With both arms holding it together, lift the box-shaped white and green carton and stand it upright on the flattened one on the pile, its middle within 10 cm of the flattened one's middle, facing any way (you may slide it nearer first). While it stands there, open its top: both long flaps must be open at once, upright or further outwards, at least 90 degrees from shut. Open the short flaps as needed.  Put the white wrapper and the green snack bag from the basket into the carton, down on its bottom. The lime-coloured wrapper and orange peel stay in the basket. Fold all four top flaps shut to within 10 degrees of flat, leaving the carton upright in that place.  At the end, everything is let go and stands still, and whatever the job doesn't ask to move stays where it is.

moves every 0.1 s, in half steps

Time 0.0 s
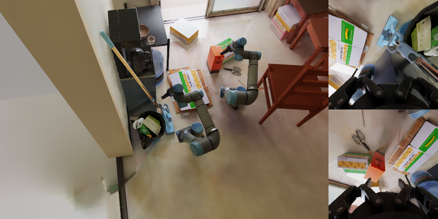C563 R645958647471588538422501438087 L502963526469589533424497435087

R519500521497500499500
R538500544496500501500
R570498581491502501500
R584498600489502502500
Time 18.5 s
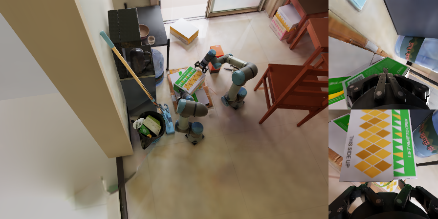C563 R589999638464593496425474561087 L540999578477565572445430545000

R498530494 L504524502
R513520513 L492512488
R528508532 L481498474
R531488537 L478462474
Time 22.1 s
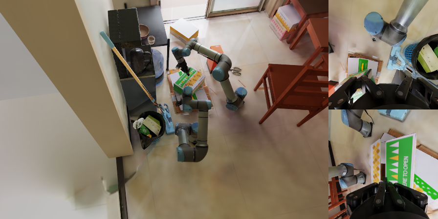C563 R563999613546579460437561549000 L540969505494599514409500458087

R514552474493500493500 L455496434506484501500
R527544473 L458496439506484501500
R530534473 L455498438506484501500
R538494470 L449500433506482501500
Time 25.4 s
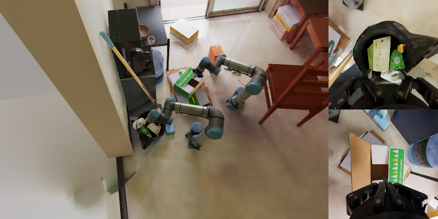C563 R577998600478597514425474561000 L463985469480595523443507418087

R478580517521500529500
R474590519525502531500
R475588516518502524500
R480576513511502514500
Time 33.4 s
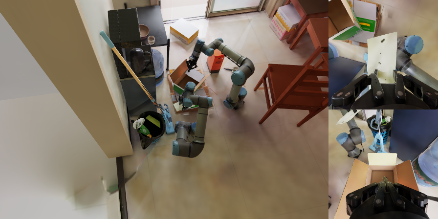C563 R562984611470585456421504562000 L537969498484598492543500409050

R581472636512500490500
R581476636512500490500
R581474636511500491500
R581476636512498492500
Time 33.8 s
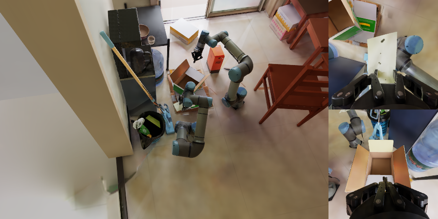C563 R575979632475589462421504562000 L537969498484598492543500410050

R581474636511500491500
R581476636511500491500
R584476636511500491500
R584476636511500491500
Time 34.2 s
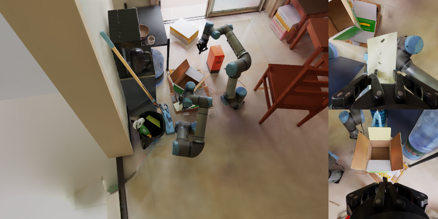C563 R591974659481593469421504562000 L537969498484598492543500410050

R577476626511500491500
R570478614509500492500
R551486586508500495500
R540490565505500497500
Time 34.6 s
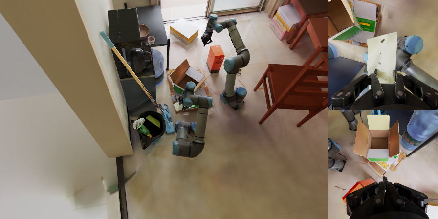C563 R603970678485595474422504562000 L537969498484598492543500410050

R519496533
R510498515
hold
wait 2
L504504528498496504490
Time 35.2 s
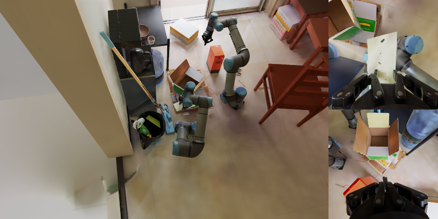C563 R605970681485596475422504562000 L537969498484598492543500410050

L507508555496492505490
L511514601491486508490
L513516623489484509490
L517518647487480513490
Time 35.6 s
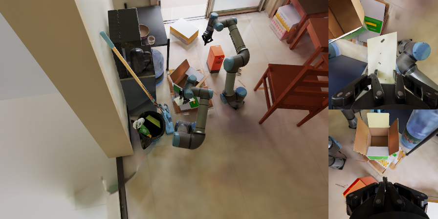C563 R605970681485596475422504562000 L539971513481597487549498413050

L517518651488480515490
L518518656488478515490
L518520656487480513490
L518520656487478513490
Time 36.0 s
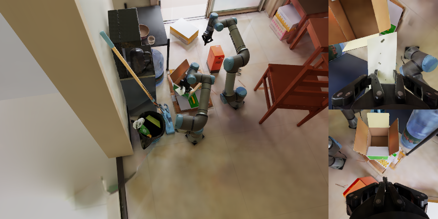C563 R605970681485596475422504562000 L542974540475594477560496420050

L518520656487478513490
L518518656487478513490
L517520654487480513490
L515524641487482513490
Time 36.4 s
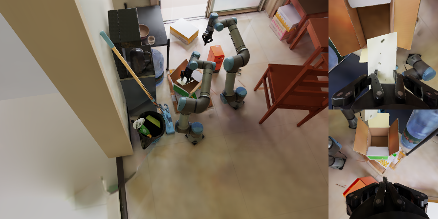C563 R605970681485596475422504562000 L545978572471589464572495430050

L515528629490482514490
L514538598492486513490
L514548579492490513490
L516576550492496513490
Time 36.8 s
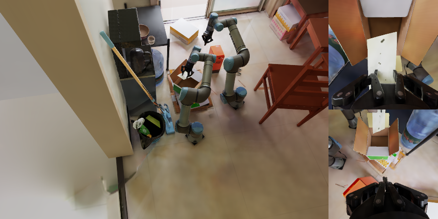C563 R605970681485596475422504562000 L548985590467584457577498437050

L518598538494498516490
L516630525500500514490
L514646522505500511490
L513644520514502503490
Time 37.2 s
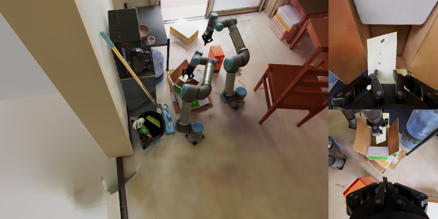C563 R605970681485596475422504562000 L551999595461582457578504437050

L514630522519502497490
L517612530527502487490
L518602536533502481490
L518586536535504477490
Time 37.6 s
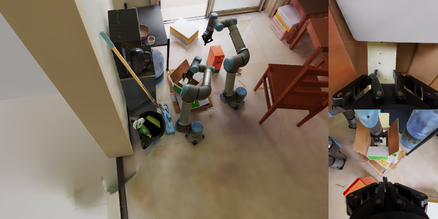C563 R605970681485596475422504562000 L553999600466589470577508437050

L519576533534504478490
L517558530527504480490
L516550528524502482490
L515544526522502483490
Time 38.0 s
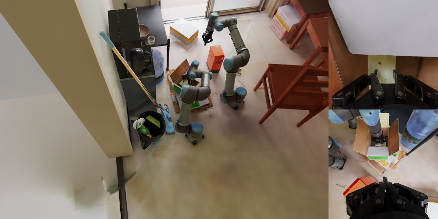C563 R605970681485596475422504562000 L557999607479597490577510437050

L516544525522502483490
L516542525520504482490
L515540523518504484490
L509526513511502491490
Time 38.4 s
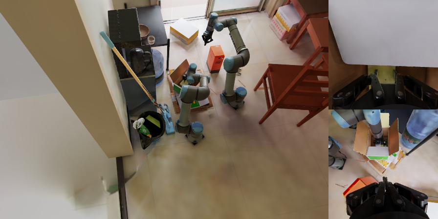C563 R605970681485596475422504562000 L560999612490599503577510437050

L504512502
hold
L501502497
hold
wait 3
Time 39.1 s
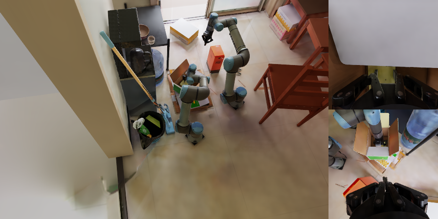C563 R605970681485596475422504562000 L560999612490599504577510437050

L499502498500500500518
L499500498500500500518
L500500500500500500518
L500498500500500500514
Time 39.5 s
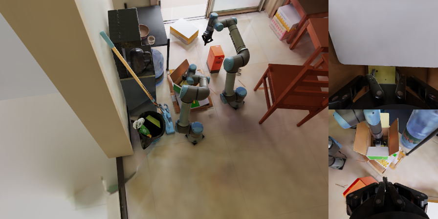C563 R605970681485596475422504562000 L560999611490599504577510437067

hold
hold
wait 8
L503472501
L506444498
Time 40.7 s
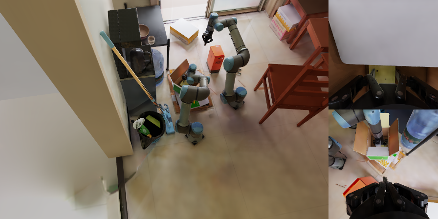C563 R605970681485596475422504562000 L560999612490599504577510437067

L506408491498500497500
L505396482495500496500
L501372468491500489500
L497360459489500486500
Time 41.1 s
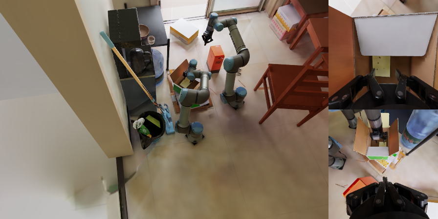C563 R605970681485596475422504562000 L561999608494600500577505437067

L490352444487504484500
L487356437490508488500
L480362422495516492500
L475368414497522495500
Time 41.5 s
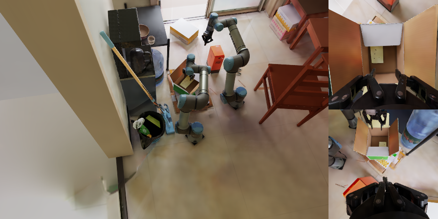C563 R605970681485596475422504562000 L558999596501600495573496432067

L471392404500526500500
L472414401500528500500
L473440393501528502500
L473454389499530503500
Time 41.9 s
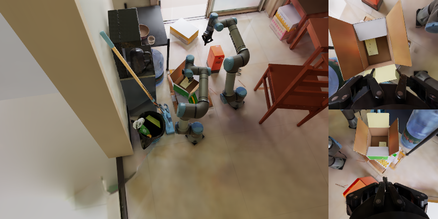C563 R605970681485596475422504562000 L553984578500600495560496420067

L473466370499534506500
L469470358499538506500
L468474344500540507500
L468474344500540507500
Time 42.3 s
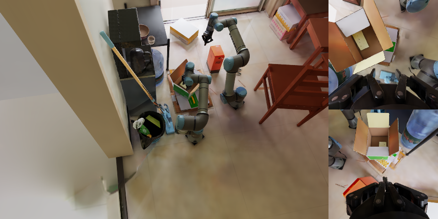C563 R605970681485596475422504562000 L548978553495600496540498409067

L467474343500542507500
L467474343499542506500
L467476343499542506500
L465476344500540507500
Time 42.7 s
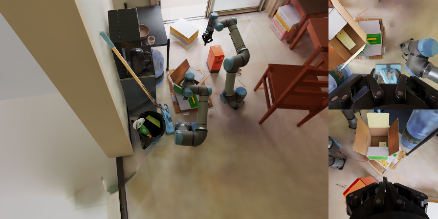C563 R605970681485596475422504562000 L543973528491600498519500402067

L458480348500540507500
L452482352500540507500
L438486357500538507500
L429488362500538507500
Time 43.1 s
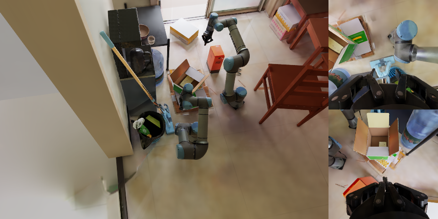C563 R605970681485596475422504562000 L534969501487599501493501400067

L414494368500534507500
L411498379499532506500
L438500419499520503500
L430506426496520505500
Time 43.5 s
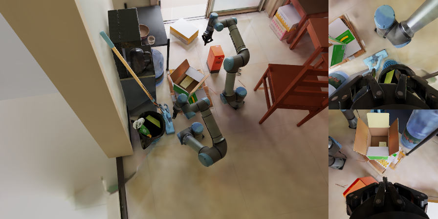C563 R605970681485596475422504562000 L519968479483598505473500404067

L414510422495520508500
L378522405490520514500
L376530419487514516500
L368542440481506522500
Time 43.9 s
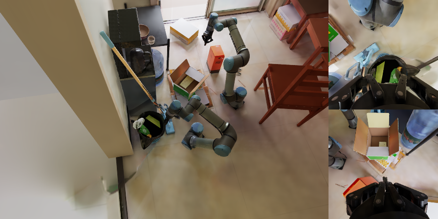C563 R605970681485596475422504562000 L502970466476597503464494407067

L363548451479500526500
L357558467473494532500
L354562473470488534500
L361562485470486534500
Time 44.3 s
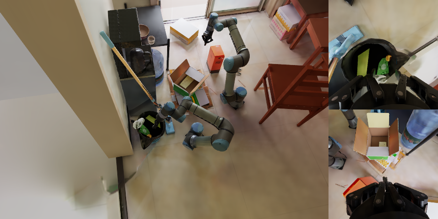C563 R605970681485596475422504562000 L476979458458590487469473409067

L371558489472486530500
L404546491479490523500
L428536492485494517500
L466520496493498507500
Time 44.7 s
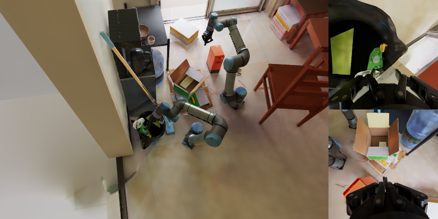C563 R605970681485596475422504562000 L456987456444578472482455412067

L486512497
L502506499
hold
hold
hold
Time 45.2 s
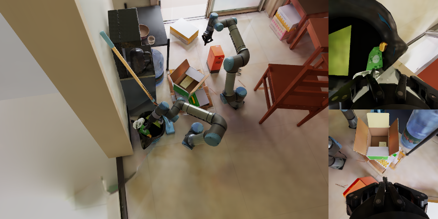C563 R605970681485596475422504562000 L455988456444578471482455413067

L504512495500500500460
L505522490500498500460
L509530485500498500460
L509530485500498500460
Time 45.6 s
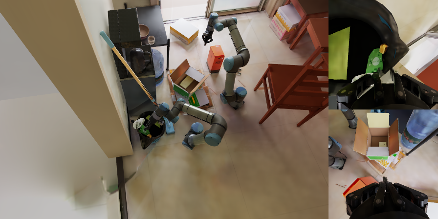C563 R605970681485596475422504562000 L456992455445578470483455413031

L509532485500500500464
L509530485500500500473
L508530483500500500485
L506528484
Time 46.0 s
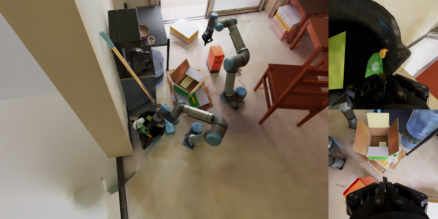C563 R605970681485596475422504562000 L457997452444578470483455412000

L502532482
L501536483
L493544478
L487550477
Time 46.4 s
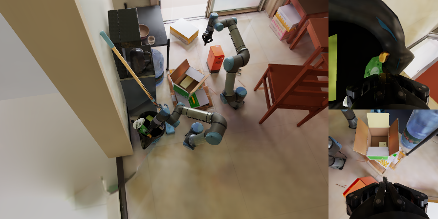C563 R605970681485596475422504562000 L457999449444578470483455412000

L486546478
L489536483
L489526490
L490524492
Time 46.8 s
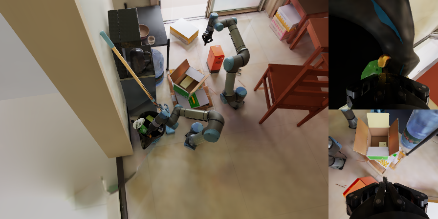C563 R605970681485596475422504562000 L454999446444578470483455412000

L492516495
L498508497
L509504511512506490500
L518504524527514480500
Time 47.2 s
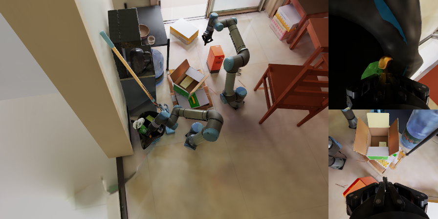C563 R605970681485596475422504562000 L455999447447581475480459411000

L525502534537520473500
L525504534540522474500
L517486522527514483500
L508470512517508489500
